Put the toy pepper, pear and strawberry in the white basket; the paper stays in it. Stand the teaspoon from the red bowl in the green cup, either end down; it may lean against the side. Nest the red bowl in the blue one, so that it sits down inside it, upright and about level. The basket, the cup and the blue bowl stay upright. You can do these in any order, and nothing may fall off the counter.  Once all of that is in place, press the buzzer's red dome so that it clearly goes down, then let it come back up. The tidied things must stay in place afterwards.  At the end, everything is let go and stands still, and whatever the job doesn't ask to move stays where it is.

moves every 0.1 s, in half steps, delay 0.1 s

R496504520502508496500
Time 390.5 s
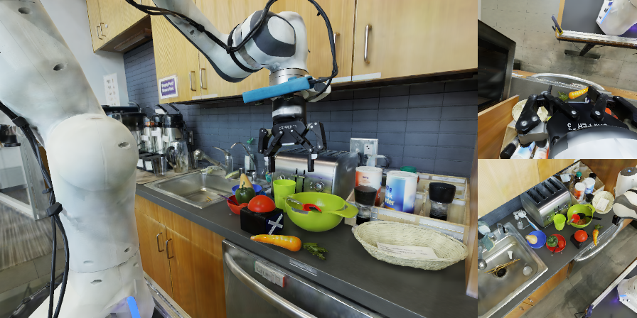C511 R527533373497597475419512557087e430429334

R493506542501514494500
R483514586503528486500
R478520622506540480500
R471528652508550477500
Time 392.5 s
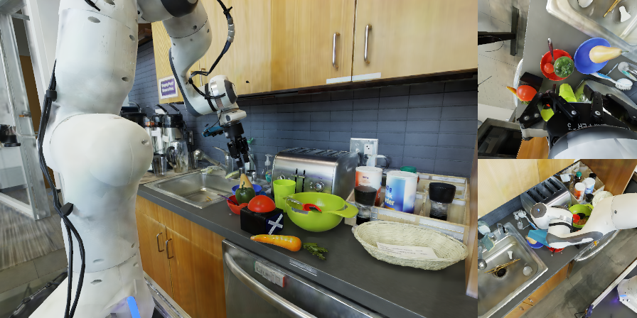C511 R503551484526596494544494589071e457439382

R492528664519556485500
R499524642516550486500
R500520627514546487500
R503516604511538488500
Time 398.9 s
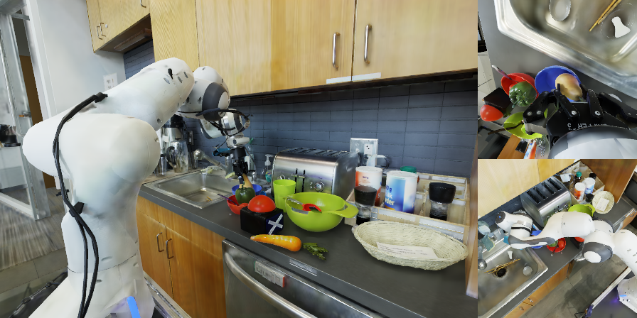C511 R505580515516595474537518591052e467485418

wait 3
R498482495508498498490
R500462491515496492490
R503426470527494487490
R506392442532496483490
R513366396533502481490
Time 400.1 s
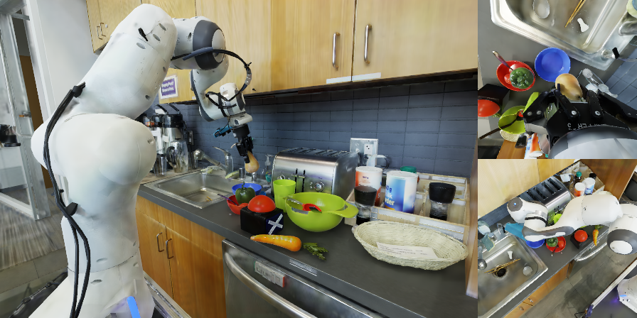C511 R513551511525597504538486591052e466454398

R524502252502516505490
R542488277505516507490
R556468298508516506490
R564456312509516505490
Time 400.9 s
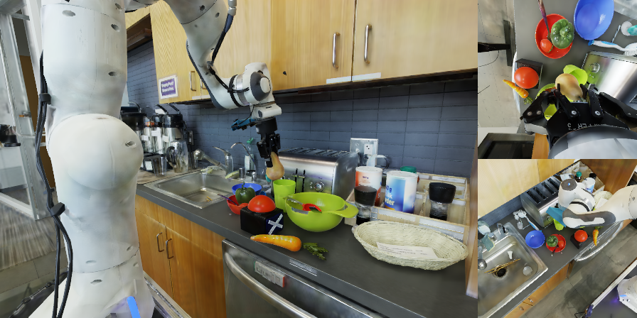C511 R532545456516599504556488582052e457433366

R584478343508518502490
R589484350508518502490
R594488355506518501490
R600494363507518499490
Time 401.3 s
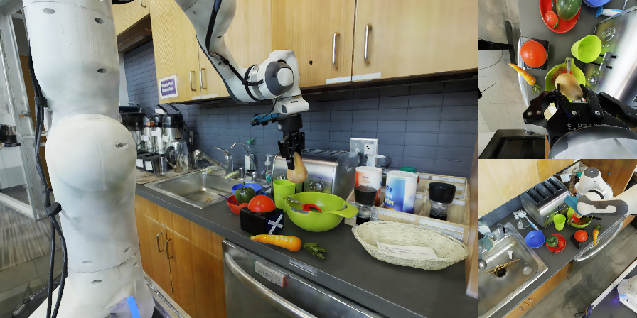C511 R548543434513599505564488576052e455431359

R605498368507518499490
R612502376507518499490
R621506381505520498490
R630514388505520498490
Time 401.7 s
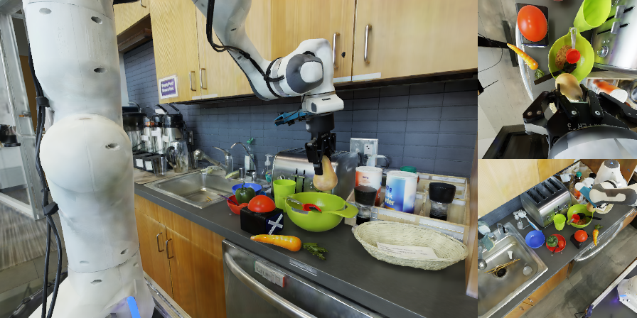C511 R565543411512599507573486567052e460432356

R636520394505520498490
R643532402505518498490
R648540407504518497490
R650554419504516497490
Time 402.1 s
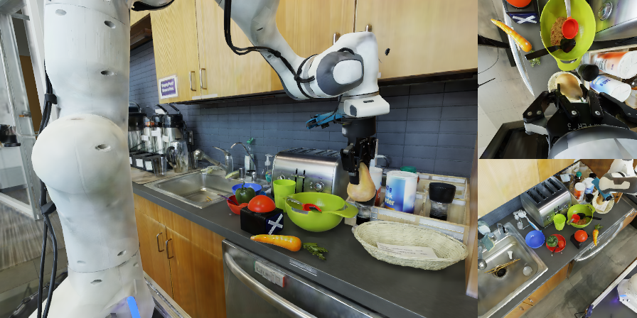C511 R584546395512599509580485558052e471436357

R650566431501514498490
R640570446501512498490
R632570457501510498490
R607566469501508498490
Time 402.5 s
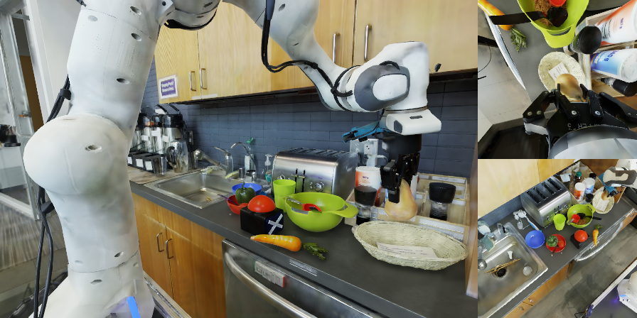C511 R602556385513599509584484552052e485445359

R586562476
R559560484
R541558488
R527558492
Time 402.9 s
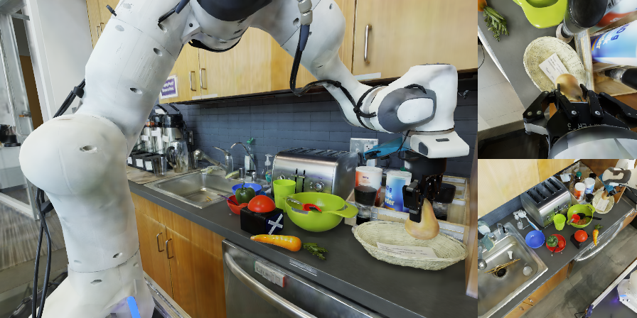C511 R611567383512599509585485550052e495453361

R518556492
R514544491
R511532492
R513514493
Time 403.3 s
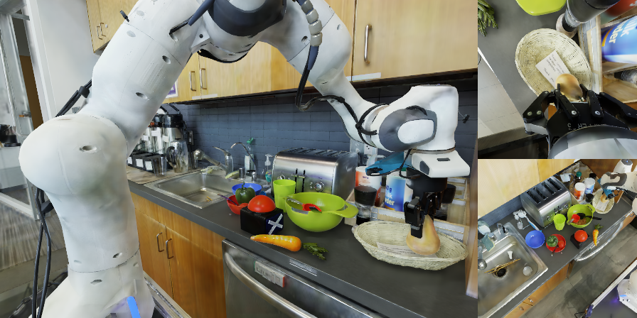C511 R612576383512599509586485550052e499457362

R511502492
R511502492
R511502492
R510502494
R510502494
R510502494
R510502494
R508496493
R506490494
R506490494500500496535
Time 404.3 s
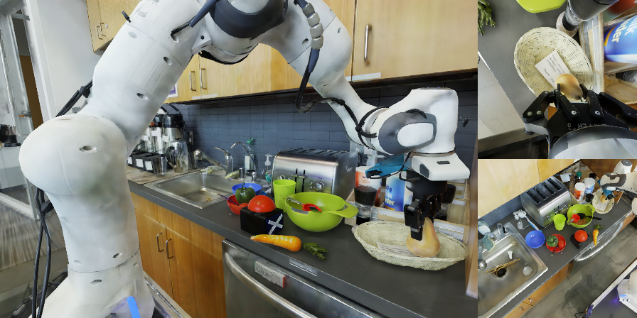C511 R612576383512599509586485550052e499458362

R506490494500500496535
R506490494500500496535
R504490493500500496527
R504490493500500496518
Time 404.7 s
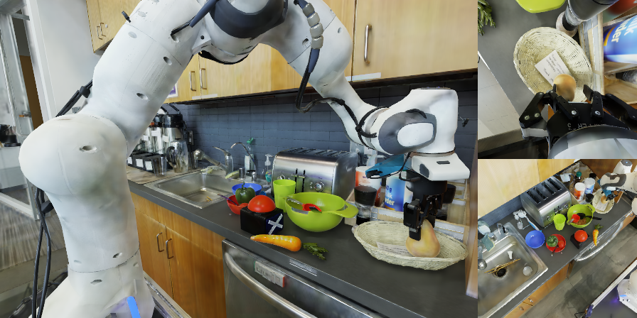C511 R612576383512599509585485550074e499458362

R502492492499500497509
R499494493
R496494495
R495494497
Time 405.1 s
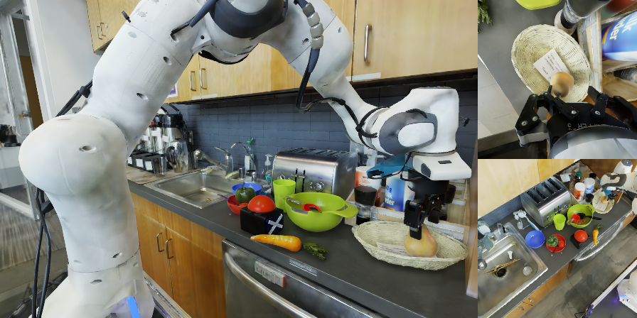C511 R613576382514599509585484549087e499458362

R495496497
R494496499
R492500498
R492500498
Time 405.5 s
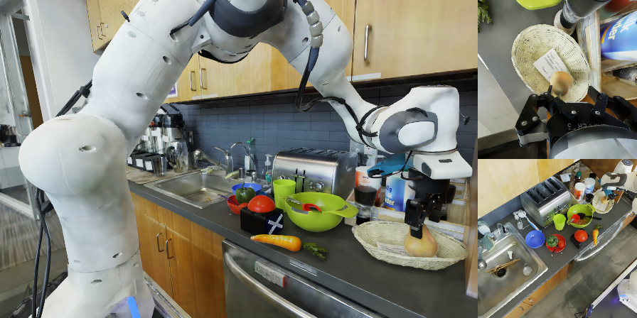C511 R613575382514599509585483549087e499458362

R495500497
hold
hold
hold
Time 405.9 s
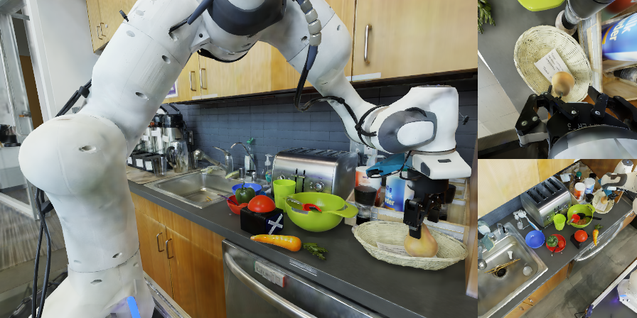C511 R612575382514599509585484550087e498457362

hold
R493478496
R486454492
R469420495
R449392498
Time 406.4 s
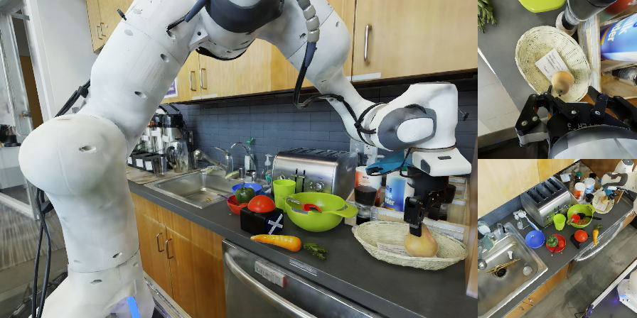C511 R612572382515599509585483550087e496455361

R415396532497508505500
R385408566495512509500
R365426596493516510500
R357440610493518510500
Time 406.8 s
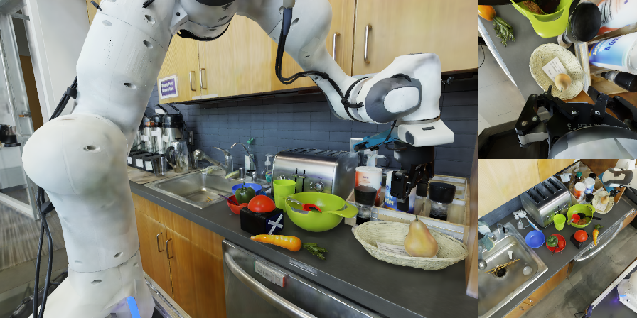C511 R603558387515599508585483549087e486446361

R357452607491520509500
R359456602491520509500
R362464596492522507500
R367468596492522507500
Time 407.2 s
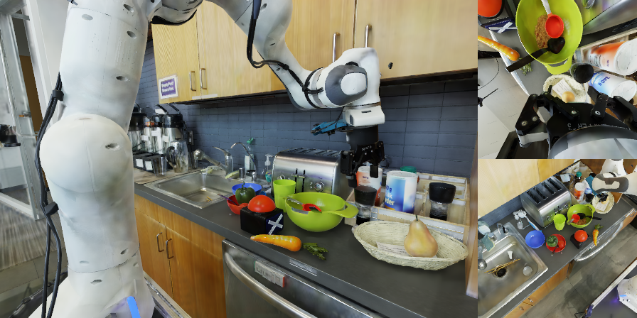C511 R583550407512599504589488545087e473438363

R368476597492522507500
R369480600492522507500
R370488603492522507500
R372494604490522506500
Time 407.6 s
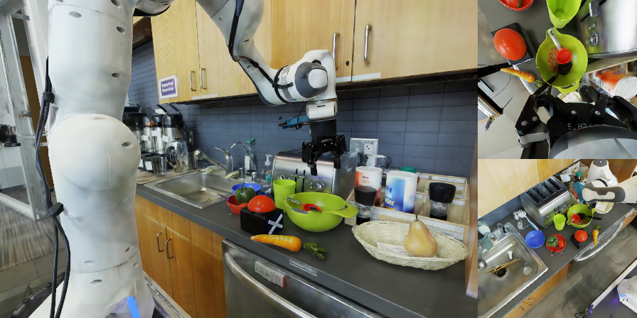C511 R563547424510600500592491539087e464434364

R375502606491522504500
R377508607491522504500
R380518606491522504500
R383526605488522505500
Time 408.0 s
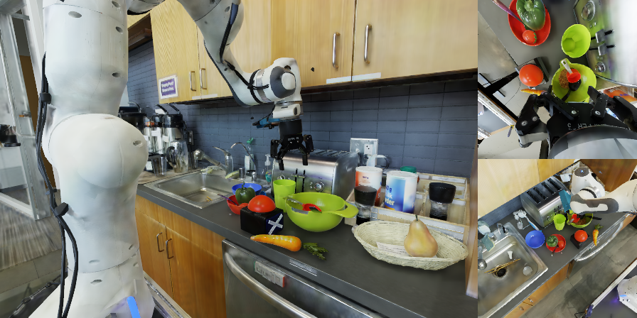C511 R542547441508600496595494532087e460434367

R388536608488522505500
R392546612488522505500
R403554614489522503500
R412556614487520502500
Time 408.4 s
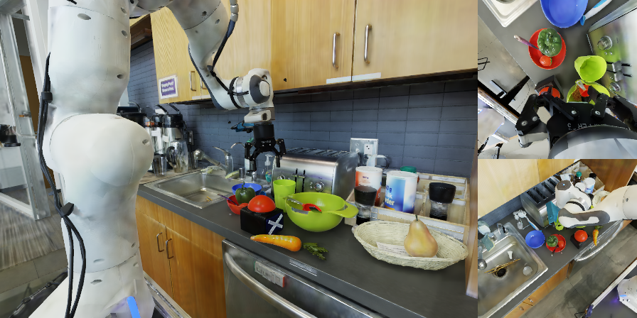C511 R522552457505600492597497525087e458435372

R426556604487520502500
R437552596489518503500
R454544582490516502500
R465538570490516502500
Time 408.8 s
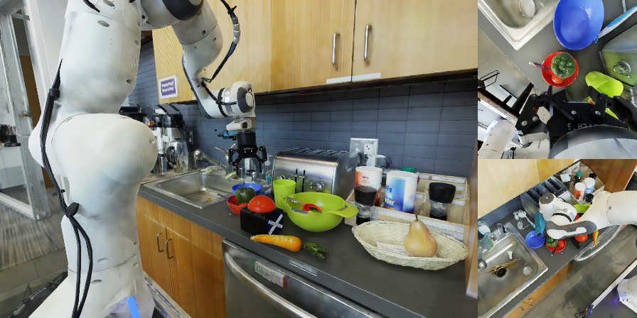C511 R507560470504599488598499520087e458439381

R478528554493514501500
R488520544493512501500
R498512529496510500500
R505506521496508500500
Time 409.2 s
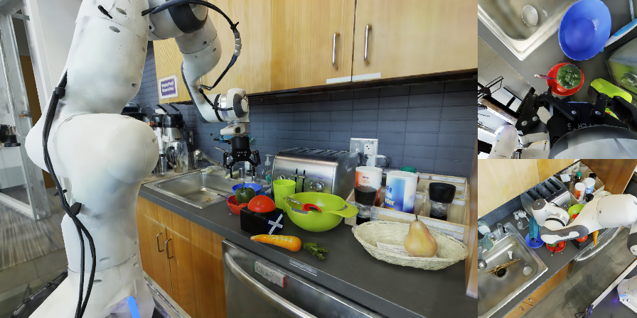C511 R502564476503599486599500517087e459442387

R507502517496508500500
R508502515496506500500
R506502514496506500500
R506504514496506500500
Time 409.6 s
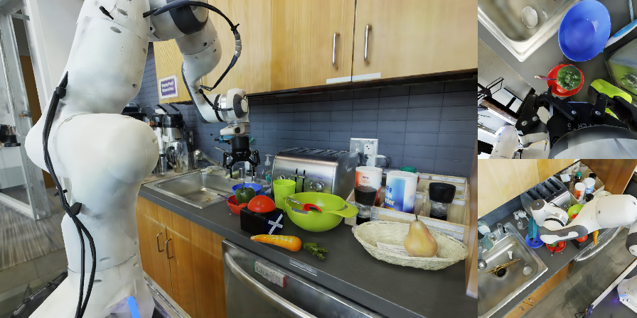C511 R502564477503599486599500516087e459443388

R506504514496506500500
R505504512
R505502507
R505500503
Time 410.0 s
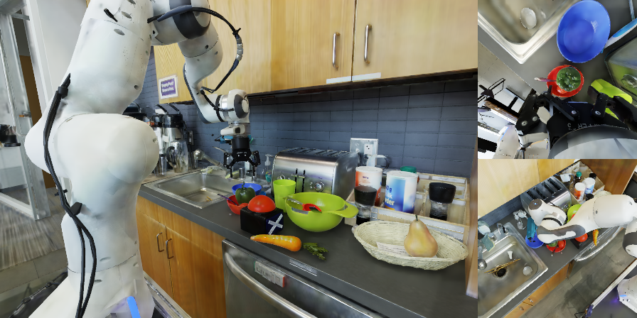C511 R502564478502599484599500513087e460444390

hold
R501496498
R499496497
R497498496
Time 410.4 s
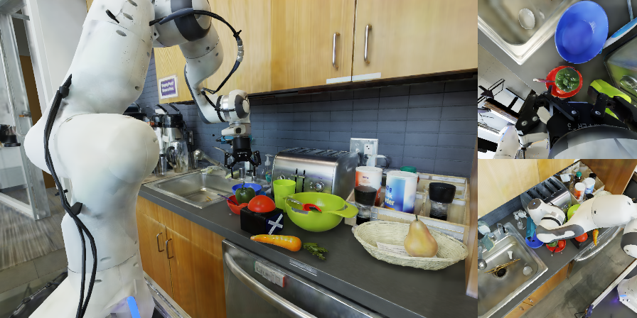C511 R503564479502599484599500513087e460445391

R497498496
R497498496
R497498496
R497498496
R498498495
R498498495
R498498495
R497498496
R497498496
R497498496
R497500496
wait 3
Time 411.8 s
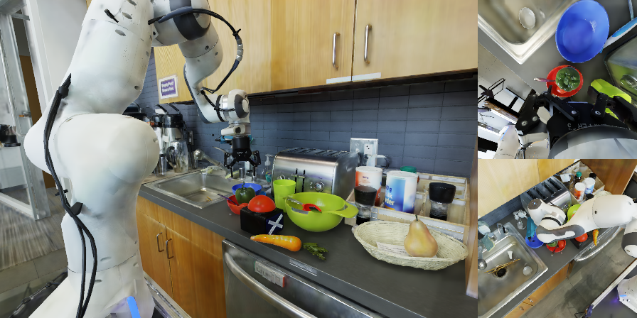C511 R503564478502599483599500513087e460445390

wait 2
R506518501502504501500
R509536500502506501500
R512550499504508502500
R512560504504508500500
R509566505504506502500
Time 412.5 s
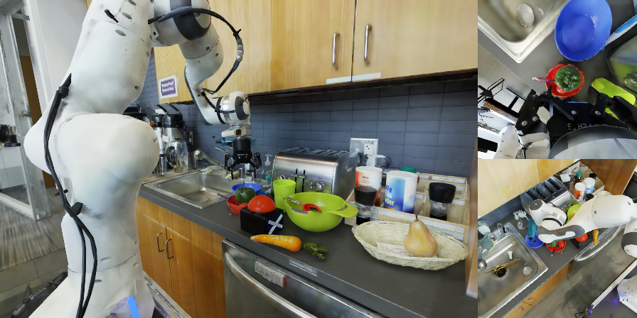C511 R503567476502598483599500512087e460445391

R505566507504506502500
R505564507504504502500e498524533
R505562507504504500500e495524534
R501556507
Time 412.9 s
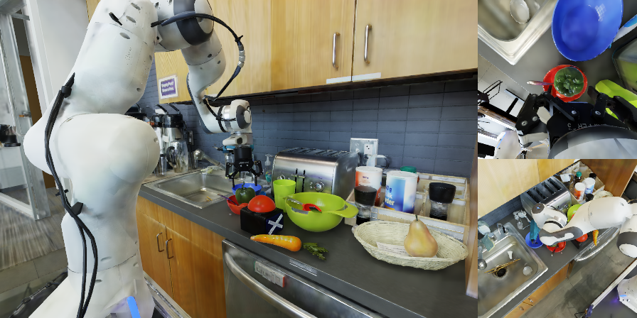C511 R504575475502598483600500510087e461447393

R496550507
R498536508
R499524511
R502516513
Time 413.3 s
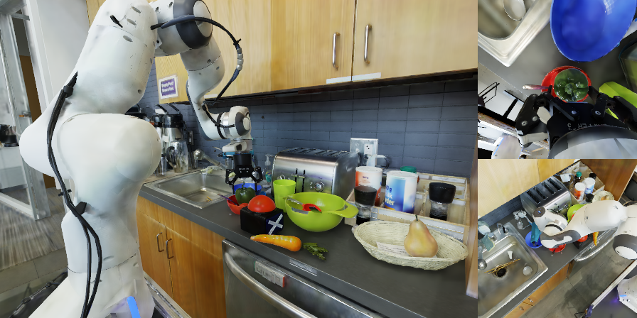C511 R504580474503598482600499510087e460449395

R501512514505500503500
R500512513
R499512515
R499512511503500504460
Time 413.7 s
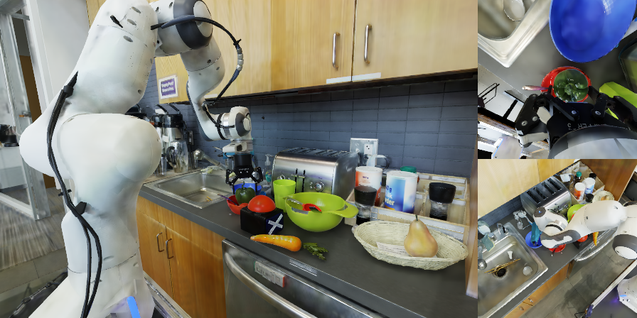C511 R504581474502599483600499509087e460449395

R501510507501500503460
R502506505501500503460
R502506505500500500460
R502508505500500500460
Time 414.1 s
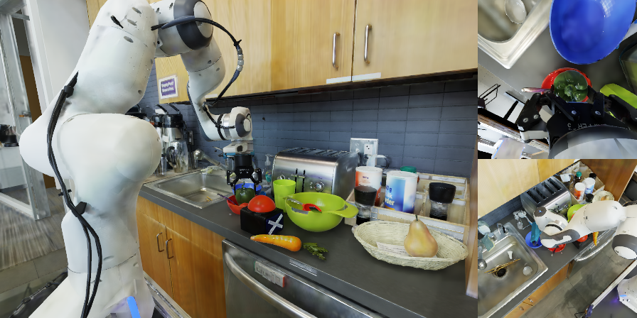C511 R504581475501599485600500509078e460449396

R502506505500500500460
R502506505
R502506505
R502506505
R502506505
R502506505
R500506504
R500506504
R502506505
R502506505
R500506504
R500506504
R501506503
R499482502
R500456500
R514420482501494503490
R530384461501486503490
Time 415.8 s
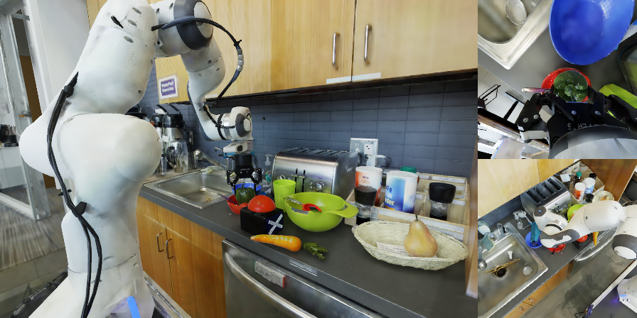C511 R504580476501599485600500509078e460448395

R555360427502476505490
R573352401502470508490
R587362376503466511490
R590380362503462511490
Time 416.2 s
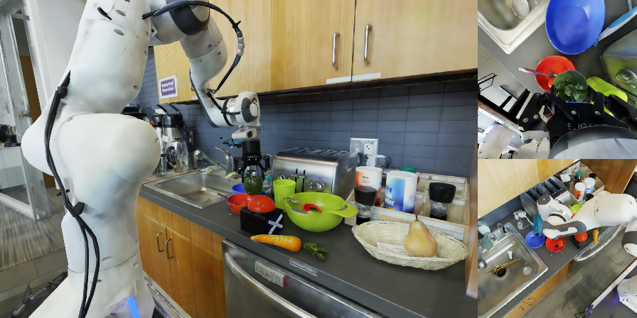C511 R514565471502599487598501522078e460443387

R592404354503460511490
R590422353504460509490
R590442353504460509490
R590454353504460509490
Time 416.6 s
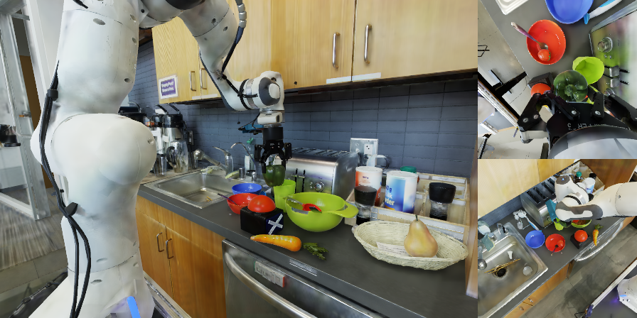C511 R535552450500600491590504543078e462437375

R591466356504458509490
R592474359504458509490
R592478361505460507490
R595482365505460507490
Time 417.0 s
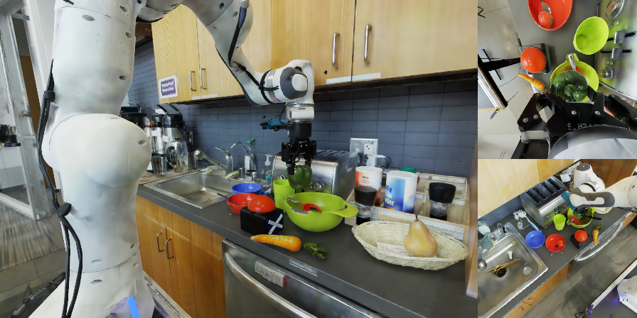C511 R553550429498600493579505562078e465436368

R599482369508460506490
R607482376508460506490
R614490380509460505490
R618498382506458506490
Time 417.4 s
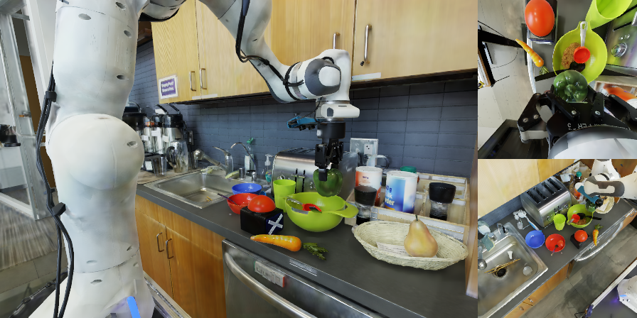C511 R567549411497600497566504575078e469437365

R612512388506458506490
R608524392505458507490
R585546418505462507490
R564564439503466506490
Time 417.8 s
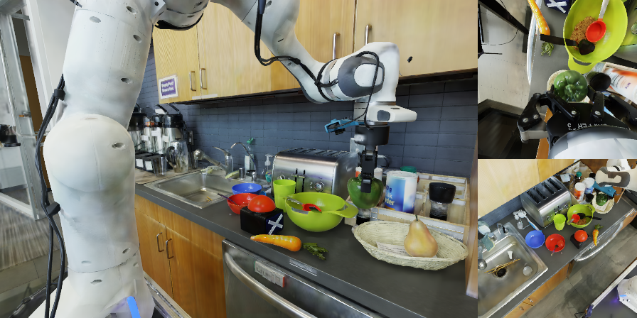C511 R585553392497600501547501588078e479442364

R539572466503474506490
R526572485503480504490
R515566497502488501490
R511560501502494501490
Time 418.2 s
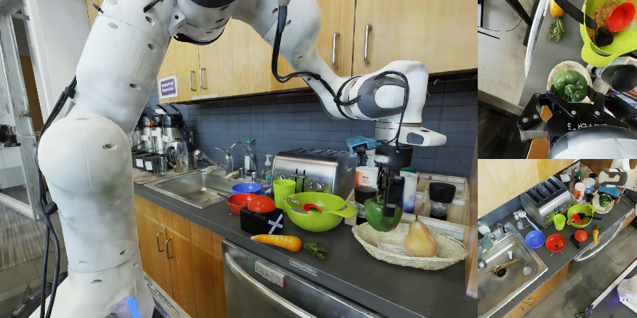C511 R590566387494600501536501593078e487448366

R508554502
R507552499
R505540498
R505530498
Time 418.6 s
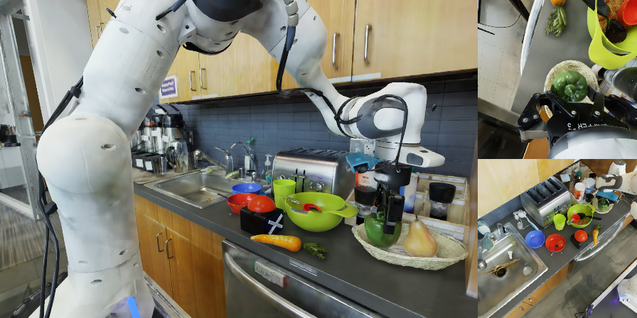C511 R590575387494600501535502594078e491451368

R505510498
R504496500
R504488500
R503486499
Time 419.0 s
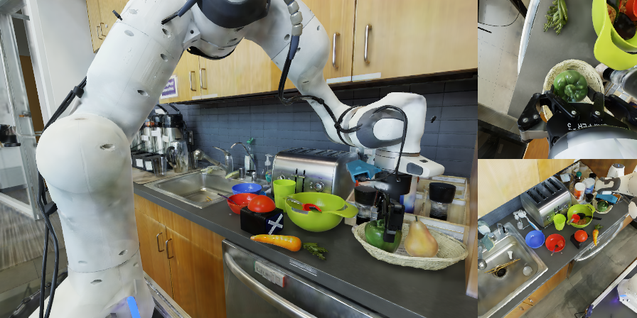C511 R591579387494600500535502594078e493453368

R502488501
R502488501
R500488500
R498490499
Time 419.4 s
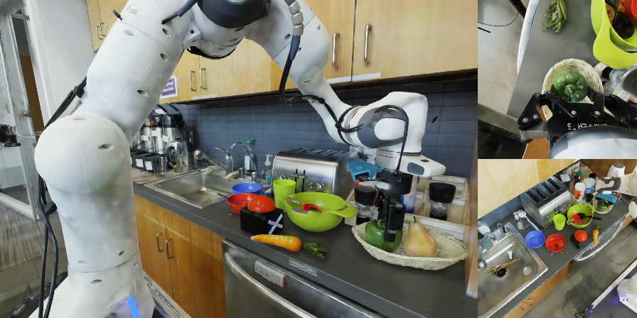C511 R591579387495600502535501594078e493453368

R496490498
R494492499
R492492498
R492494498
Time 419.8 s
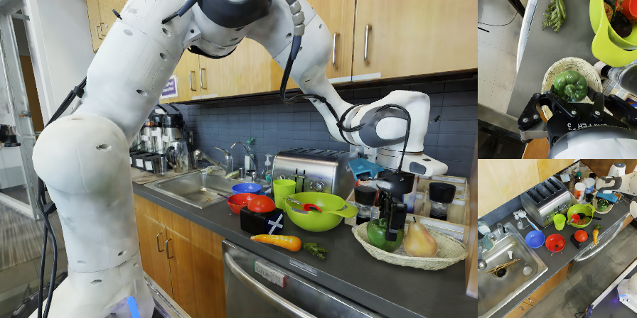C511 R592578387495600502535500594078e493453367

R490496497
R493498496
R493500496
R496502495
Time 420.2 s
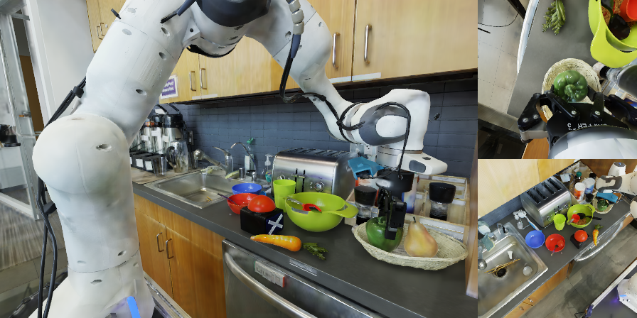C511 R591577387494600502535500594078e493453367

R496502495
R497502496
hold
hold
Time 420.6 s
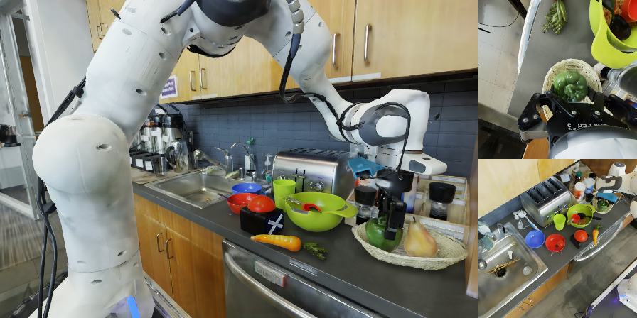C511 R591578387494600502535501594078e493453367

hold
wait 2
R500500500500500500514
R500500500500500500510
R500500500500500500510
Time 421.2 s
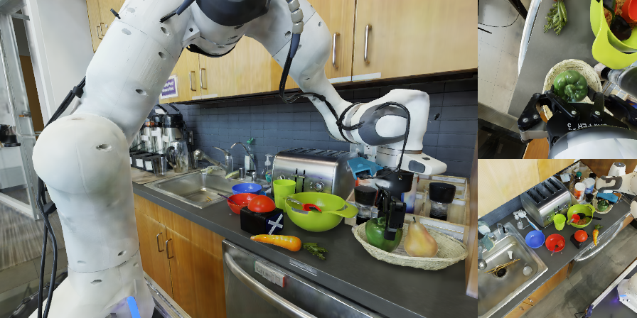C511 R591578387494600502535501594083e493453367

R500500500500500500505
hold
hold
hold
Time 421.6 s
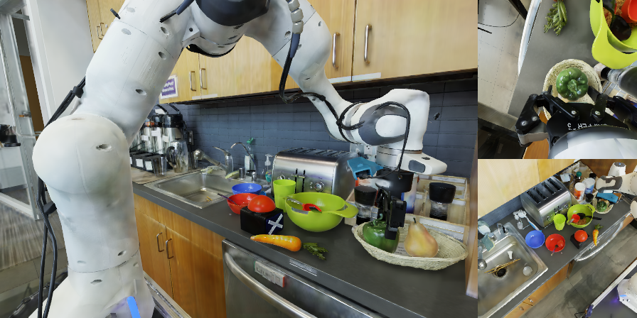C511 R591578387494600502535501594087e492452367

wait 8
R503476499
R501452498
R497412501498504499500
R495380502498508499500
R473364522494520499500
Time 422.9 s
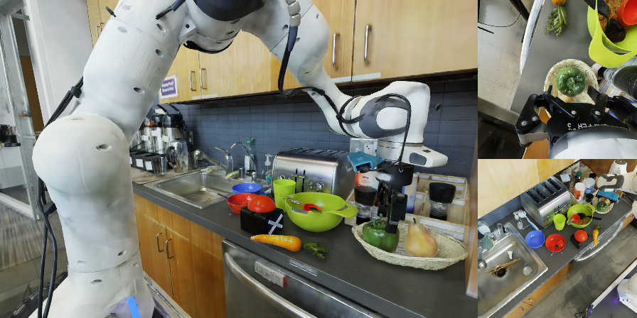C511 R591569387494600502535501594087e489449365

R451360544492532498500
R418394576488540498495
R388430599488544498495
R370468607486546497491
